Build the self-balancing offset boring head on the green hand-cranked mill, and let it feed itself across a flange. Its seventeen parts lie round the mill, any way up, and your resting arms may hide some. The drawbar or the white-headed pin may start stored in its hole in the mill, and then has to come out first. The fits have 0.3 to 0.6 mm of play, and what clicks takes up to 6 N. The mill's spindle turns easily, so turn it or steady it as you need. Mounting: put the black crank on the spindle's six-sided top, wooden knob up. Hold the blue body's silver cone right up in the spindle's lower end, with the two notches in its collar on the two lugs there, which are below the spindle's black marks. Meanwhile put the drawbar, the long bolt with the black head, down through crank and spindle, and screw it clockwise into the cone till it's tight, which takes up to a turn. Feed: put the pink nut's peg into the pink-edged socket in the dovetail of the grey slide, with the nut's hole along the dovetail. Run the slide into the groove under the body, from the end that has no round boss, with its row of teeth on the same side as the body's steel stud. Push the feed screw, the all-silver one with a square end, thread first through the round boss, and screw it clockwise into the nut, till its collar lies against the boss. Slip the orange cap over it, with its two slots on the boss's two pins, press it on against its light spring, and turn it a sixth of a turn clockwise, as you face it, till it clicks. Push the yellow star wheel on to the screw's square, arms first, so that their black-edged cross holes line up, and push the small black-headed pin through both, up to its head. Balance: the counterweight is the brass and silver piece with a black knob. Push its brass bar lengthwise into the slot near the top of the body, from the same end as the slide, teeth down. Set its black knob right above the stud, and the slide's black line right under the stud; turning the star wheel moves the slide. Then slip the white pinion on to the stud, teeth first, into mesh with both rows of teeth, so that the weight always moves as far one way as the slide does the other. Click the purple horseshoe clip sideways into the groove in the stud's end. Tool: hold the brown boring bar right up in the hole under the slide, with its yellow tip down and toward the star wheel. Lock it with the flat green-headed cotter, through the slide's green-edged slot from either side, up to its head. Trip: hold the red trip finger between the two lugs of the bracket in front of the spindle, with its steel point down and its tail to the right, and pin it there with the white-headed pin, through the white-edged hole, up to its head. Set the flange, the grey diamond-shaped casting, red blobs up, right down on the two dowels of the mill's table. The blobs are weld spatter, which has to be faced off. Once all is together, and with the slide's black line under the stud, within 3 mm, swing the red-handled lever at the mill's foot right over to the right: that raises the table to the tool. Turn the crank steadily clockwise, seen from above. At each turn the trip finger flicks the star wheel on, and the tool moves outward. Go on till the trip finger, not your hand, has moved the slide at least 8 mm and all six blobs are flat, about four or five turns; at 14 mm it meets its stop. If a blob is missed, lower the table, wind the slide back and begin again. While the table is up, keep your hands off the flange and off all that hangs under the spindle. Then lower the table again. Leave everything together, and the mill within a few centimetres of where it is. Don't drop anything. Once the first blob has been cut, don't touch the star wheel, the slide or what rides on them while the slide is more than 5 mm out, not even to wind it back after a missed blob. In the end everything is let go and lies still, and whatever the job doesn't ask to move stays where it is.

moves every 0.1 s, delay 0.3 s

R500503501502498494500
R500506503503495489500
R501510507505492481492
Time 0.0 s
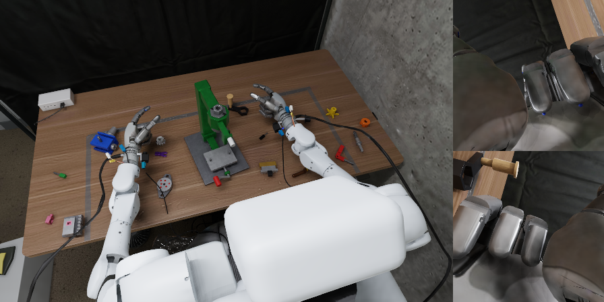C557 R522710455403490522485453413095e598690329 L430708424580489559450543575095e428689279

R500513509507490476492
R501512510508489474491
R501512510508489473495
R501512511508489473492
R499512511508488473495
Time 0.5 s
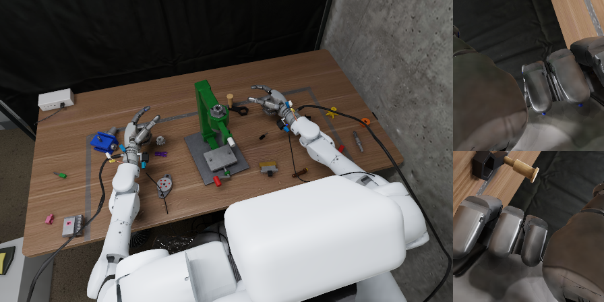C557 R521717456403522508485467407084e601684336 L430708424580489559450543575095e428689279

R499511511508488473493
R499510511508489473495
R499510511509489474500
R498510510508488474500
R498511510508489474500
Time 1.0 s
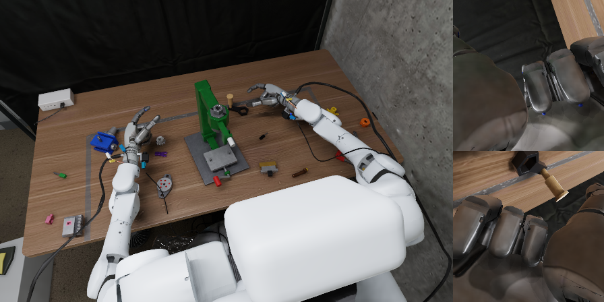C557 R521725460424565495493485401070e602674347 L430708424580489559450543575095e428689279

R498509511508489474500
R498507508506491480500
R497503506505493486500
R498502503503497493500
R498500501
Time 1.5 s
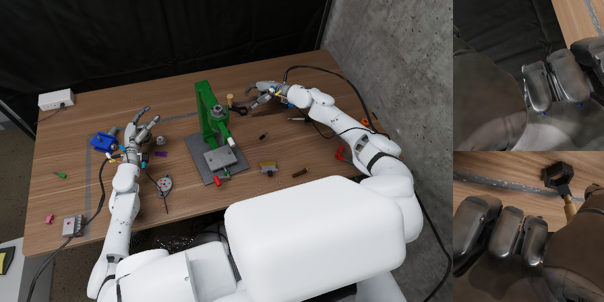C557 R521732464460592494509498400070e599667356 L430708424580489559450543575095e428689279

hold
hold
hold
hold
hold
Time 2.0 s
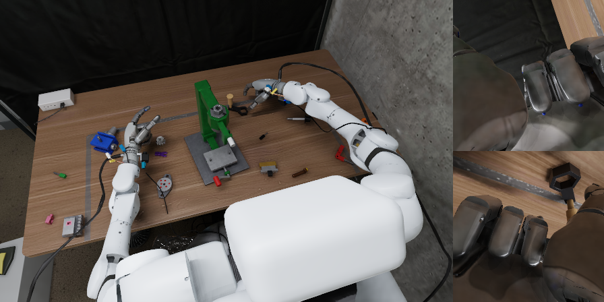C557 R520733464466594496512500401070e596665358 L430708424580489559450543575095e428689279

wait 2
R498509500500498498500
R495518500499497497500
R496514499
R497512500500498499500
R498512501500498499500
R498515500499498498500
R498512500
R498508501
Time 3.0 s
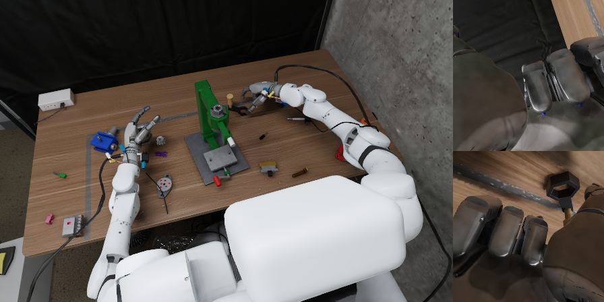C557 R518739464469595494516499401070e591665360 L430708424580489559450543575095e428689279

R498508500
R499505500
R500505499
R499506500
R498508499
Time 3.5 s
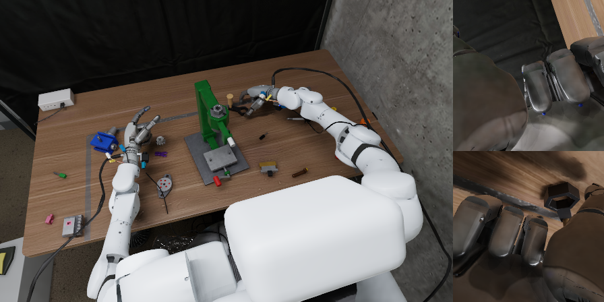C557 R517744464470595493517498402070e586665361 L430708424580489559450543575095e428689279

R499506499
R501502500
hold
hold
hold
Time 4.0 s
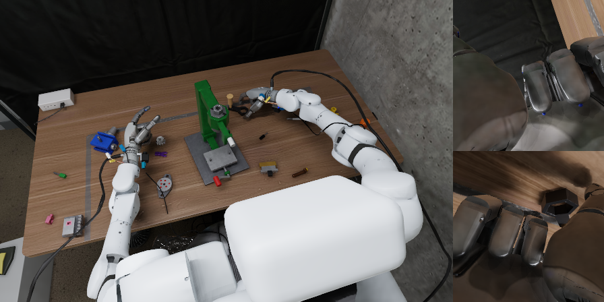C557 R516746464470595493517498402070e584665362 L430708424580489559450543575095e428689279

hold
R501501500500500500460
R500500500500500500460
R500500500500500500460
R499500500500500500466
R499500500500500500466
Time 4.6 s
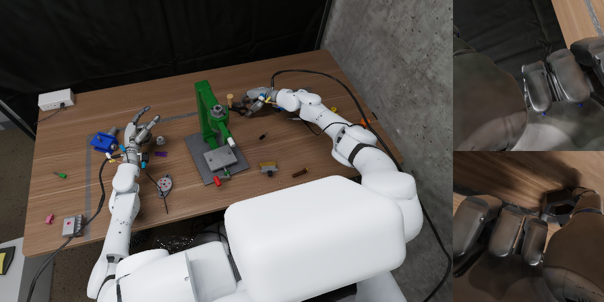C557 R517746464470595493517498401038e585665362 L430708424580489559450543575095e428689279

R499500500500500500466
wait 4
R500489500
R500477500
R503456495501498501490
R505444489501496501490
R508437483501494501490
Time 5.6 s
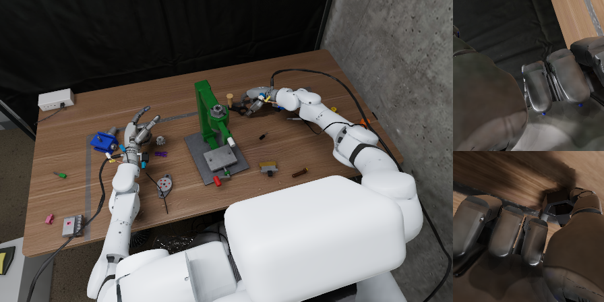C557 R517742464471595493517498401038e589664361 L430708424580489559450543575095e428689279

R507436478501493501490
R507437475501492501490
R505438473501491501490
R502438471501491501490
R500438470501491501490
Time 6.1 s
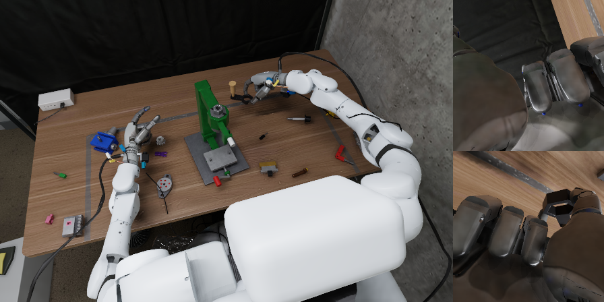C557 R520714455471595490526498404038e606658357 L430708424580489559450543575095e428689279

R496440468502491501490
R493441466502491501490
R487444462501490501490
R483446461502490501490
R478451459502490501490
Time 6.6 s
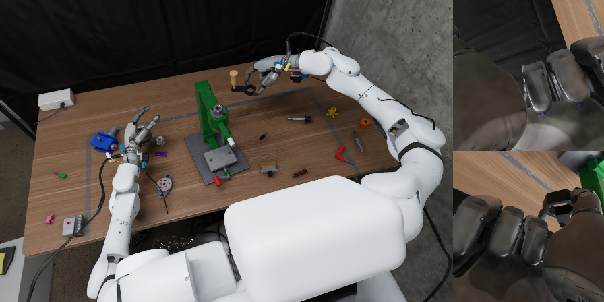C557 R519686439471594485541498409038e617649354 L430708424580489559450543575095e428689279

R475454457501490501490
R469460455501490501490
R465464454502490501490
R460471451501489501490
R459475452501489501490
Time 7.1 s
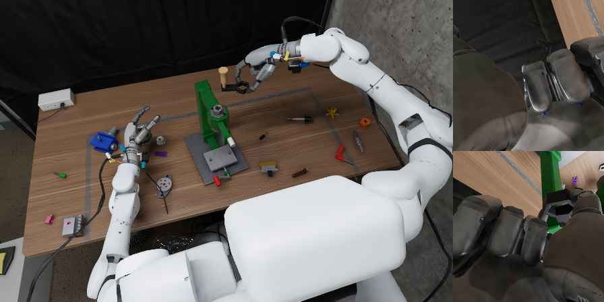C557 R509664419473594480555499416038e619643354 L430708424580489559450543575095e428689279

R466488462501492501490
R474500472501494501490
R487514486
R495521493
R500516497
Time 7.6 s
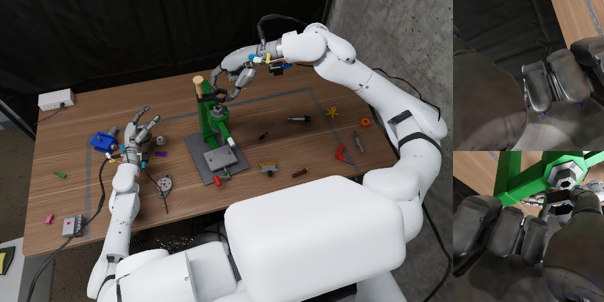C557 R492656400474594478566501425038e614643358 L430708424580489559450543575095e428689279

R501508497
R500501498
hold
hold
R502503499500502499490
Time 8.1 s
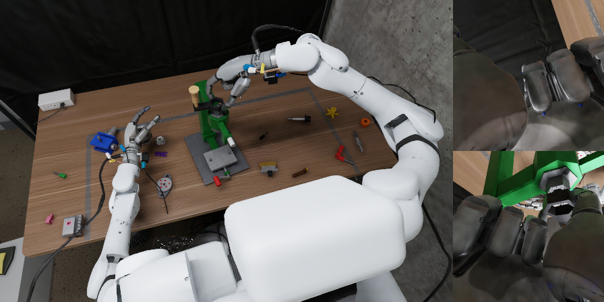C557 R491661398474594478567501426038e614646358 L430708424580489559450543575095e428689279

R503506500500503499490
R502505500
R501505499500502499490
R501505500
R501506499
R501508499
R500508499
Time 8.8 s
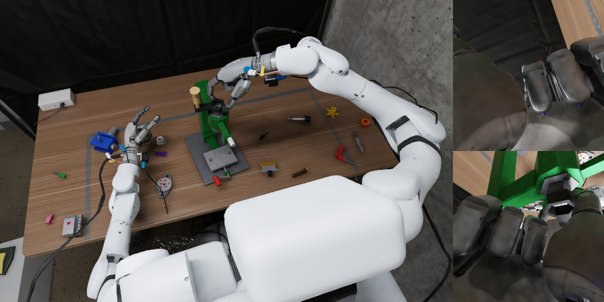C557 R491663399475594479564500423038e615646357 L430708424580489559450543575095e428689279

R500509499
R500509499
R500509499
R500506499
R500504499
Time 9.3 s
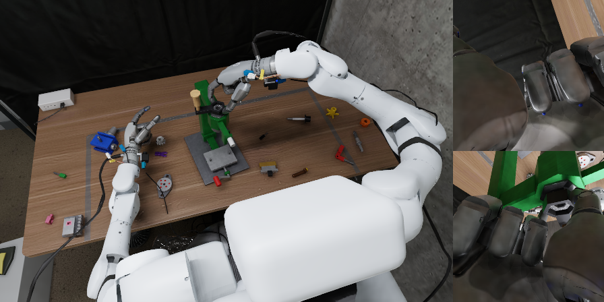C557 R491666399475595479564500423038e615647356 L430708424580489559450543575095e428689279

R500503499
R500503499
R500502499
R500502499
R500502499
R500502499
R500502499
R500501499
R500500500
R500500500500500500532
R500500500500500500532
R500500500500500500526
R500500500500500500505
hold
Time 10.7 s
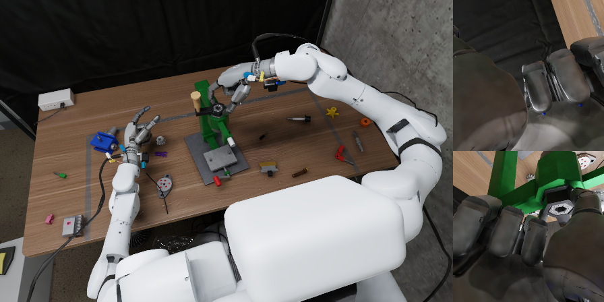C557 R491667399475594479564500423062e616647356 L430708424580489559450543575095e428689279

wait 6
R503488502
R506477505
R504459508499501503500
R500449507498501505500
R485446500492503513482
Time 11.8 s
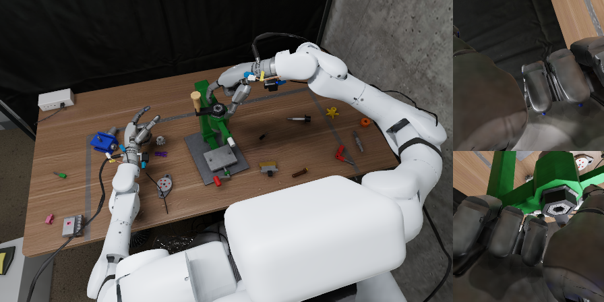C557 R492664398475594478564499424064e615646357 L430708424580489559450543575095e428689279

R473447494487504519482
R473475492487503518490
R478500494489503514500
R489511496492501507500
R497507496497500502500
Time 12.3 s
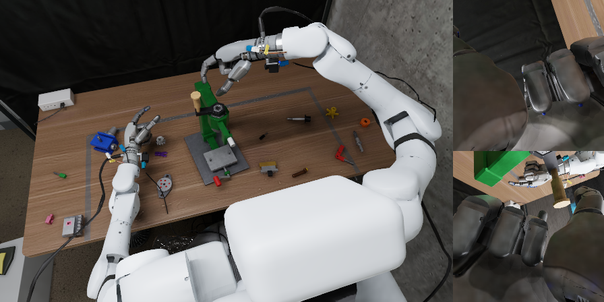C557 R485641397454582466561502421047e612646359 L430708424580489559450543575095e428689279

hold
hold
hold
hold
R494507501
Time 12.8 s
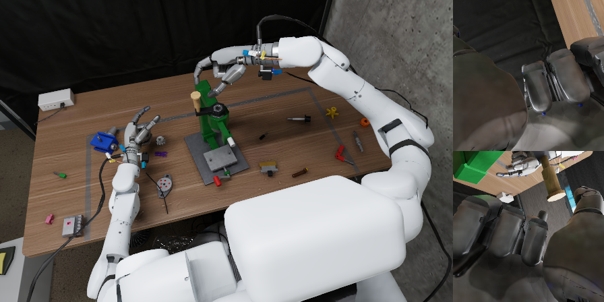C557 R482644396449577461560500420047e611651358 L430708424580489559450543575095e428689279

R489513501
R490513499
R492511499
R493510500
R493510499
R494509499
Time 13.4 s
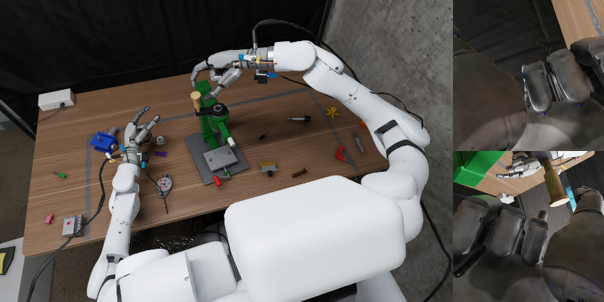C557 R479648397449577462560501420047e609653358 L430708424580489559450543575095e428689279

R494507498
R495507497
R495507497
R495507496
R497505497
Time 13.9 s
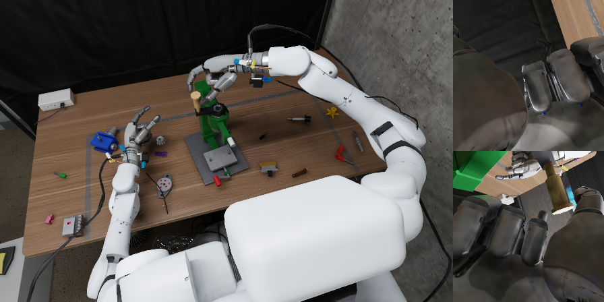C557 R476652396449577462560501420047e608654358 L430708424580489559450543575095e428689279

R498502498
R499501499
hold
hold
hold
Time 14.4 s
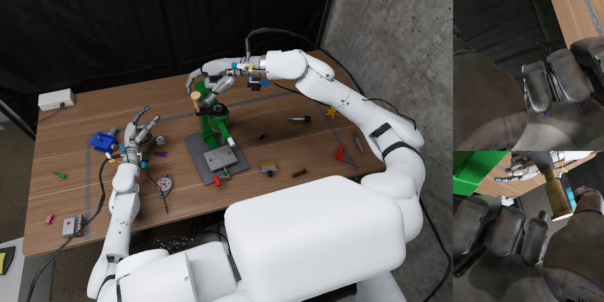C557 R475654395449577462560500420047e608655358 L430708424580489559450543575095e428689279

R500500499500500500492
R500500499500500500492
R500500500499500500484
R500500500499500500484
R500500501500500500484
R500500501500500500487
R500500501500500500490
R500500501500500500494
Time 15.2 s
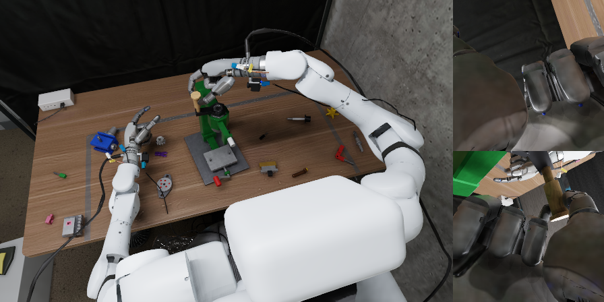C557 R475654395449577461560500420018e608655358 L430708424580489559450543575095e428689279

R500500501500500500494
R500500501500500500494
hold
hold
hold
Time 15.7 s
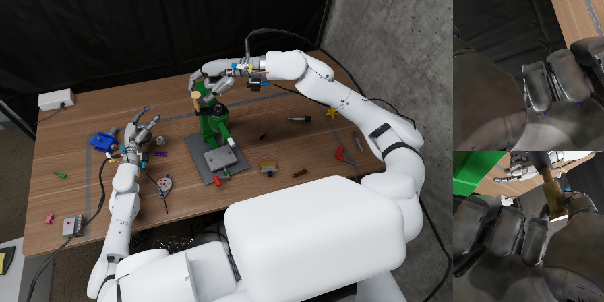C557 R475654395449577461560500420018e607655358 L430708424580489559450543575095e428689279

R500500502
R499500503
R499500508
R499500512
R501500516
R502500517
R504500518
R506500518
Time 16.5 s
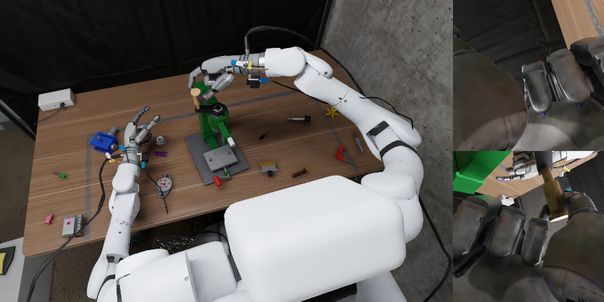C557 R474654399449577461560500420018e606655359 L430708424580489559450543575095e428689279

R508500518
R510500517
R512500516
R514500516
R516500514
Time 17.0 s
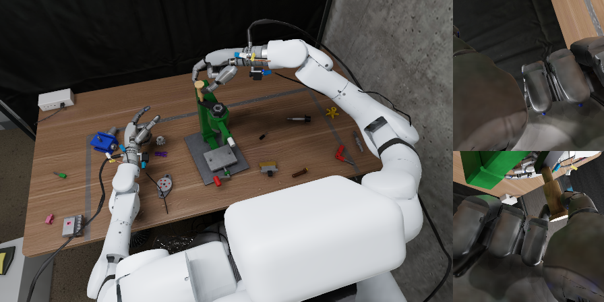C557 R478654407449577461561500421018e605654360 L430708424580489559450543575095e428689279

R517501513
R519501511
R520501509
R520501507
R520501505
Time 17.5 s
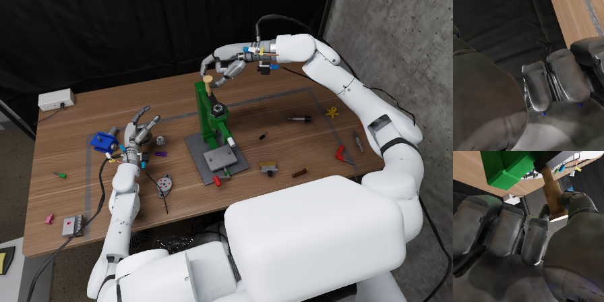C557 R484653412449577461561500421018e607652360 L430708424580489559450543575095e428689279

R519501503
R517502501
R514501501
R508501501
R507501500
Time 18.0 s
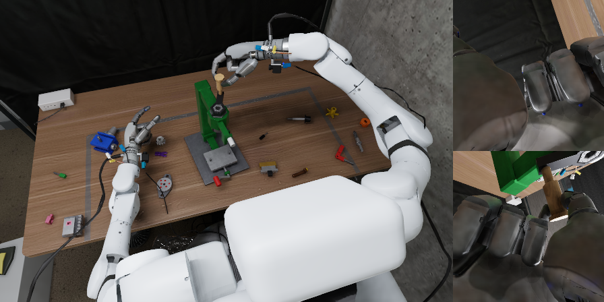C557 R493653413449576461561500421018e611651357 L430708424580489559450543575095e428689279

R508501500
R509501499
R508501499
R507501500
R506501500
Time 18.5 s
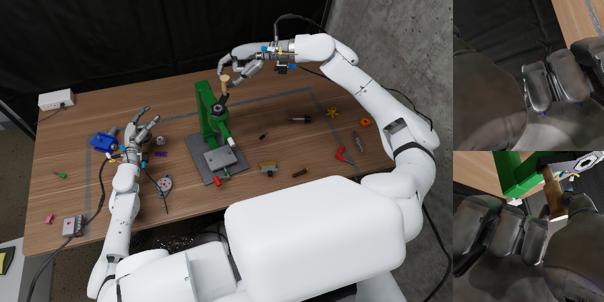C557 R496653412449576461561500421018e614651355 L430708424580489559450543575095e428689279

R504501500
R503500501
R502500502
R502500502
R502500502
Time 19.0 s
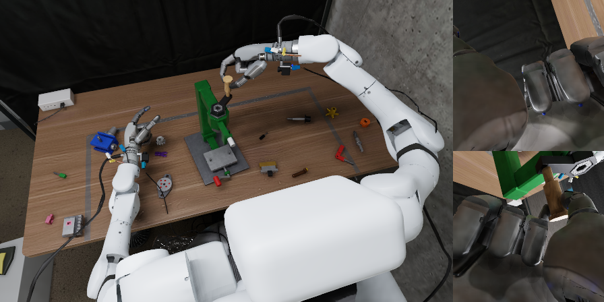C557 R498653411449577461561500421018e616651354 L430708424580489559450543575095e428689279

R502500502
R502500502
R501500502
R501500502
R500500500
hold
R500500500500500500531
R500500500500500500531
R500500499500499500519
R499499498
R498499498
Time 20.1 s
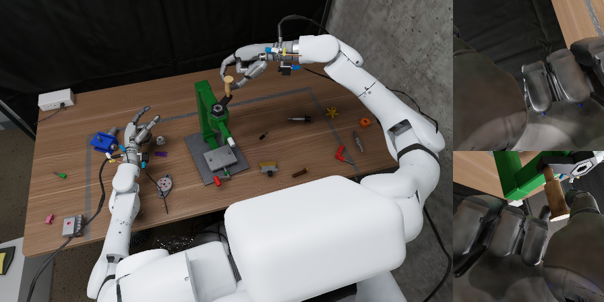C557 R498654411449577461560500420041e616651354 L430708424580489559450543575095e428689279

R497499497
R498500497
R498500497
R498500497
R498499497
R498499497
R498500498
R498500498
R498500498
R499499498
R499499498
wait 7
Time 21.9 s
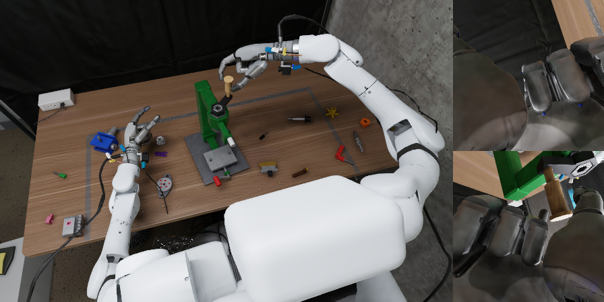C557 R498653411449577460561500421044e617650353 L430708423580490559451544575095e426687276

R506490505 L506491494499503501500
R512481510 L513482488499506501500
R526490518501505500500 L522465479499511502500
R537505521501509499500 L530457472498514503500
R547531520500512497500 L534449467498516504500
R549545517500513496500 L536448466497516504500
R551554515499514495500 L537449466497516504500
R551555514499514495500 L537449466498517504500
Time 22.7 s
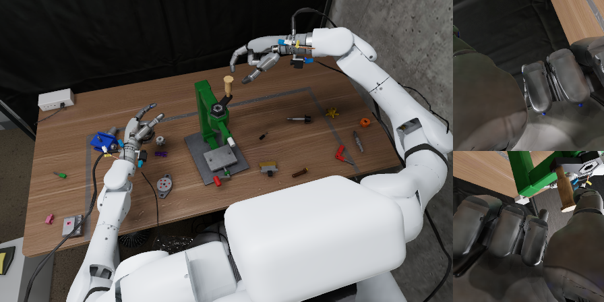C557 R511653418446578467554501416044e622647349 L441692414590494544463545581095e418681268

R552556514499514495500e520498468 L536449466498517504500
R552557513499514495500e515502471 L534448467498516505500
R552556514499514496500 L534449468498516505500
R553555514499514495500 L533451469498515504500
R554556514499514495500 L525461477499511503500
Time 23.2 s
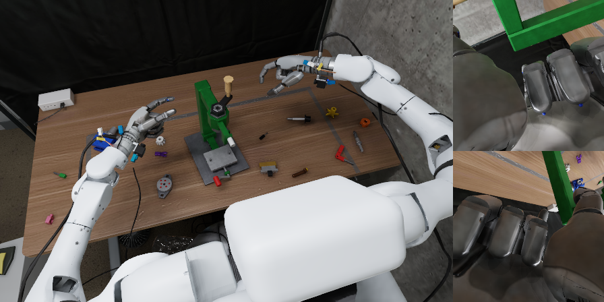C557 R534676426445581481532499405044e634644335 L458667398599500517485549586095e406667261

R554556514499514495500e504519479 L518470483500509503500
R553556513499514495500e501531479 L509485492500505502500
R551552515499516497500 L503493498
R552549516500515497500
R552551515499515497500e495526488
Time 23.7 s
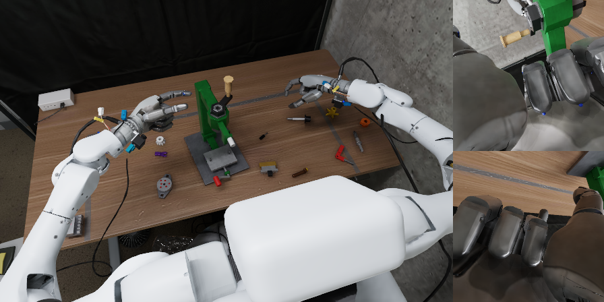C557 R559701434449586494509499400044e637647325 L470651387600504499499551586095e400657261

R551552514499514497500e493529490 Le503506500
R548549514500514498500 Le503507500
R538536512500511498500 L501498500
R528527508500508498500
R515513506500504499500
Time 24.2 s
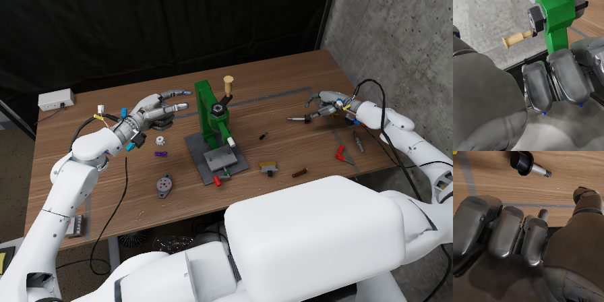C557 R583724442454588507485500401044e635658320 L470651387600505499499551586095e400657261

R506505502
R501501501
hold
hold
hold
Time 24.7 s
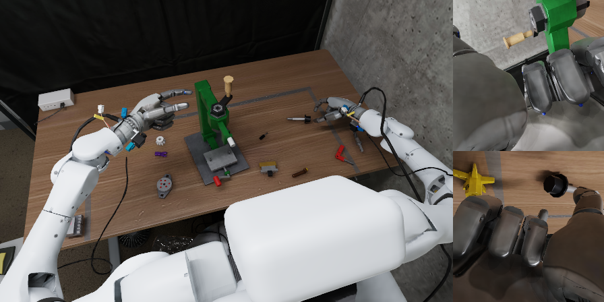C557 R590731444455589509479500402044e633663320 L470651387600505499499551586095e400657262

hold
R500509505500499500500
R498517509500497500500
R496520511
R495515511500498501500
R496511509
R498506506
R498506504
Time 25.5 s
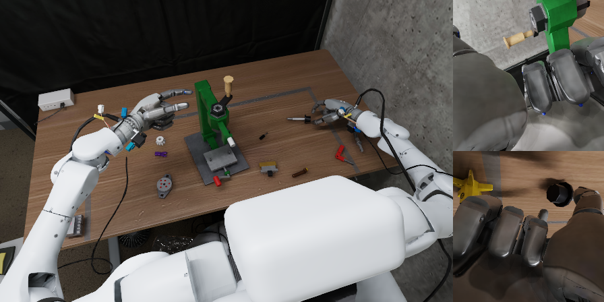C557 R589738447455589508482499402044e629667325 L470651387600505499499550586095e400658262

R497506503501499500500
R496507502
R498504501
R498504501
R498506501
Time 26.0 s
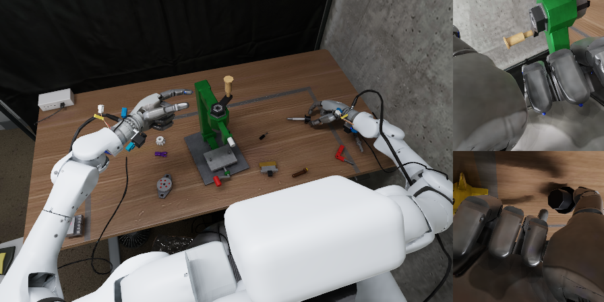C557 R587742449455589508483500401044e625669328 L470651387600505499499550586095e400658262

R497507501
R498504500
hold
hold
hold
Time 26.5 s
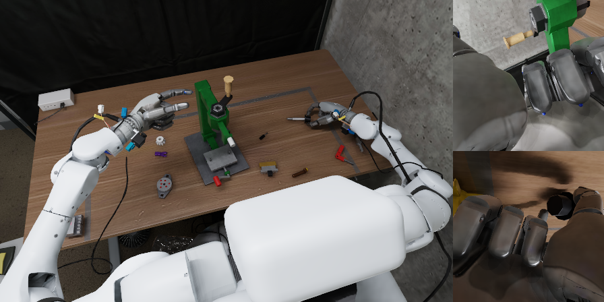C557 R586744449455589508483500401044e624670329 L470651387600505499499550586095e400658262

hold
R500500500500500500460
R500500500500500500460
R500500500500500500480
R500500500500500500481
R500500500500500500481
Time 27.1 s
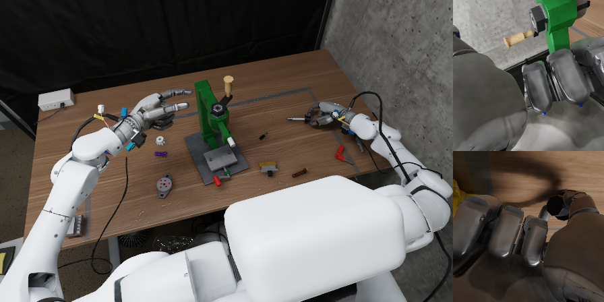C557 R586744449454589508483500401023e625670329 L470651387600505499499550586095e400658262

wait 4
R500488500
R500475500
R496453497504495496490
R492440493508490492490
R485434488511485489490
R482435485513482486490
R477437482514480485490
